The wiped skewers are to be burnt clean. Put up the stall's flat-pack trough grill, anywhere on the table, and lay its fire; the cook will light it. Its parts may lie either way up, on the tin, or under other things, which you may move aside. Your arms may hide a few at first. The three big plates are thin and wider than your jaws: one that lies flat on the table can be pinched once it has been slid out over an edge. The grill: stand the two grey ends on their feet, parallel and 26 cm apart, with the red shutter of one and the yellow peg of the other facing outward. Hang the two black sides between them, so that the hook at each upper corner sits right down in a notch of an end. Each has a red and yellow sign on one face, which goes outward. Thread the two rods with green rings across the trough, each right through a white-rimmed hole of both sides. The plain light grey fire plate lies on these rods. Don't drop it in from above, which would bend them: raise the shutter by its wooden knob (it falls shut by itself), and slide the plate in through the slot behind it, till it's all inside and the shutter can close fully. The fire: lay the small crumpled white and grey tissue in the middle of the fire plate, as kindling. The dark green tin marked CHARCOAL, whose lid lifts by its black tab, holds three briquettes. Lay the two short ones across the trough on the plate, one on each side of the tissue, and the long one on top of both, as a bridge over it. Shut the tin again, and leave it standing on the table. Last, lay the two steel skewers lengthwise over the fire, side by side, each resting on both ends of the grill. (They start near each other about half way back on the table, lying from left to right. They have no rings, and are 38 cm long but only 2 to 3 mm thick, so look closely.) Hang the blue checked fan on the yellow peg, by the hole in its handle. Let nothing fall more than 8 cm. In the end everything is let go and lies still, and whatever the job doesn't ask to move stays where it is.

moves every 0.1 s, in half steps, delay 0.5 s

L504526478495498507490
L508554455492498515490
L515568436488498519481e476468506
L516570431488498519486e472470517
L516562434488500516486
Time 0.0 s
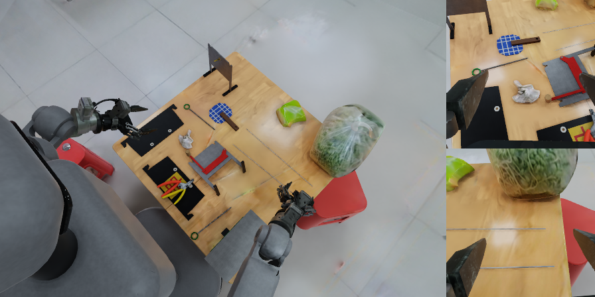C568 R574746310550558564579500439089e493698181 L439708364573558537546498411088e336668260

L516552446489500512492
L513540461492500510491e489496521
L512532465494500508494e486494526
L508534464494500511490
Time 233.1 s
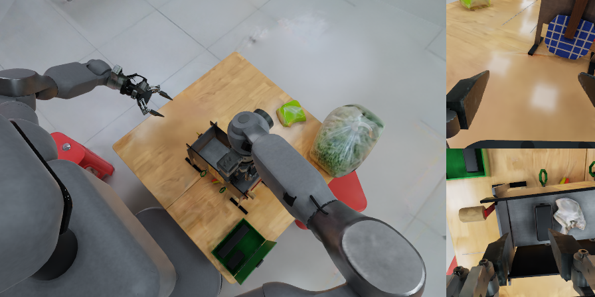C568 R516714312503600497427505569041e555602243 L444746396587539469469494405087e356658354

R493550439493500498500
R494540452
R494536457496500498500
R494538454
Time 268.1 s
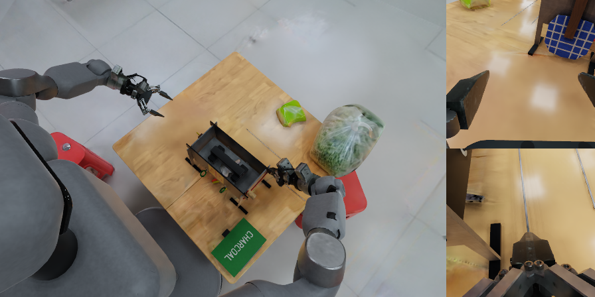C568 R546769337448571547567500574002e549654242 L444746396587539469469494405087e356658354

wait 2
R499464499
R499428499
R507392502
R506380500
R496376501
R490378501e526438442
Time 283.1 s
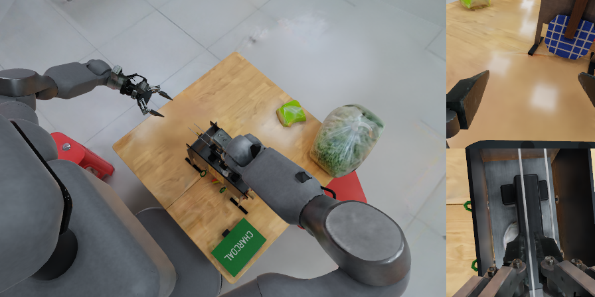C568 R503729333486594530566487574012e553601249 L444746396587539469469494405087e356658354

hold
R500472500
R500444500
R503438500503500500512
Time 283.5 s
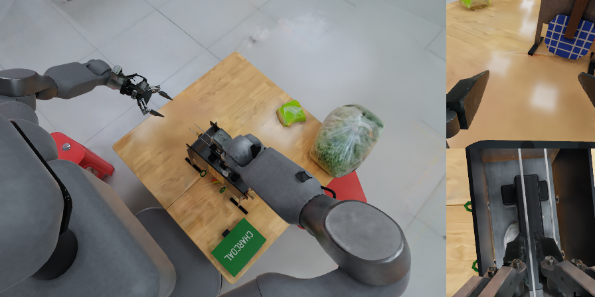C568 R503729333485594530567487574012e553601249 L444746396587539469469494405087e356658354

R506448497503500500512e481430493
R509456489500500500522e475424496
R521458487499498496516
R516462485499500499526
R514462485500500500519e481446482
R515462484500500500528e475440485
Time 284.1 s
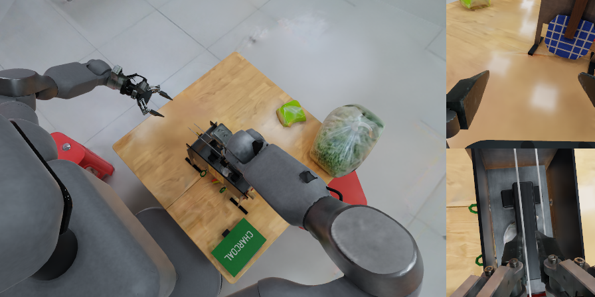C568 R503720333485594530567487573017e552595247 L444746396587539469469494405087e356658354

R518462484500500497519
R515464484500500497527
R512464484500500500519
R514462485500500500518e477454480
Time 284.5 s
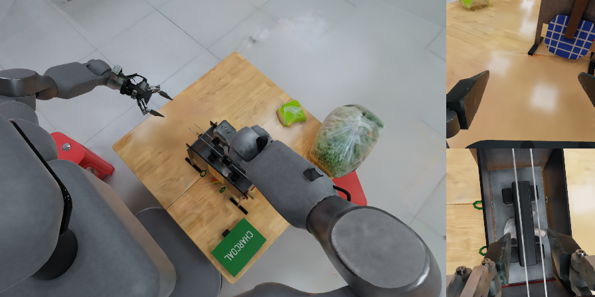C568 R506712331485594530567488573044e549584244 L444746396587539469469494405087e356658354

R515462487500500500509e471448483
R516462485500500497505
R516462485
R514462485
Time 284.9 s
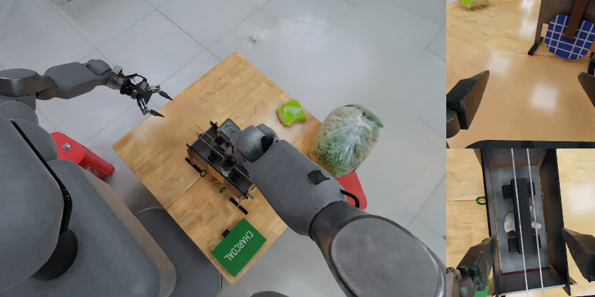C568 R508705328485594530567487574074e545574240 L444746396587539469469494405087e356658354

R516460485e479464473
R512464486e476464479
R513470488
R506484492
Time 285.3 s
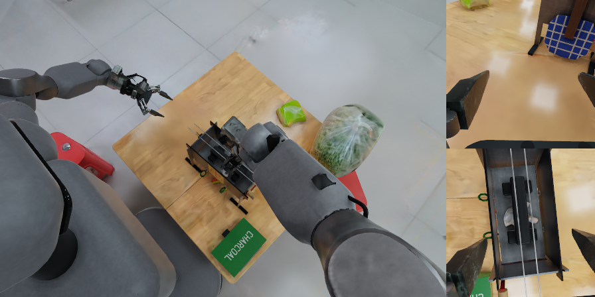C568 R511697326485594530567487573087e542567236 L444746396587539469469494405087e356658354

R502494496
hold
hold
hold
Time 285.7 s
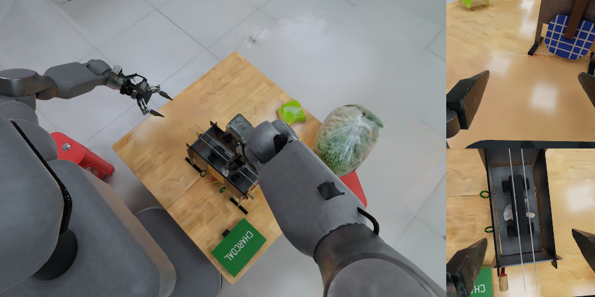C568 R513690323486594530567487573087e539561231 L444746396587539469469494405087e356658354

hold
hold
hold
hold
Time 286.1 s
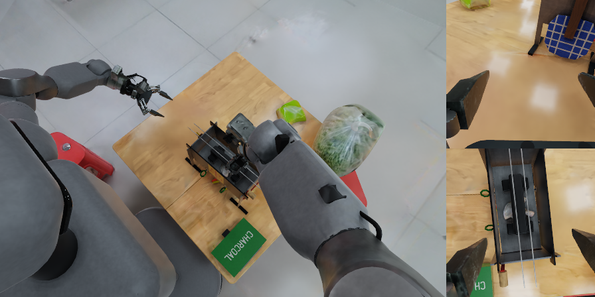C568 R514688323486594530567486573087e538560229 L444746396587539469469494405087e356658354

hold
hold
hold
hold
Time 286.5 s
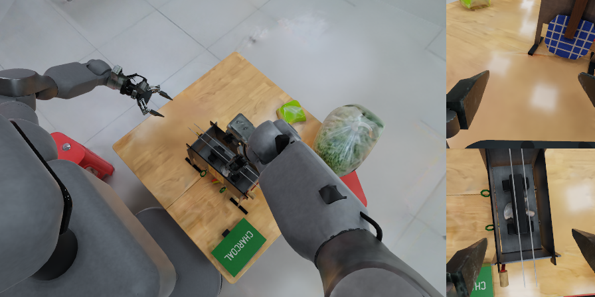C568 R514688323486594530567487573087e538560229 L444746396587539469469494405087e356658354

hold
hold
hold
hold
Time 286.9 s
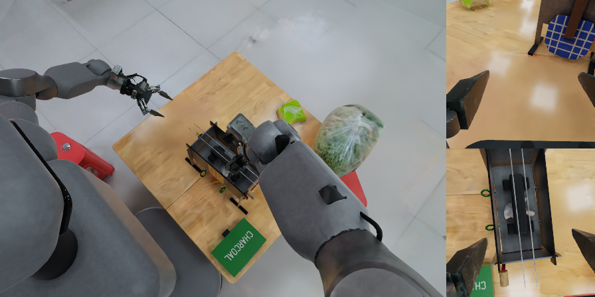C568 R514688322486594530567487573087e538560229 L444746396587539469469494405087e356658354

done
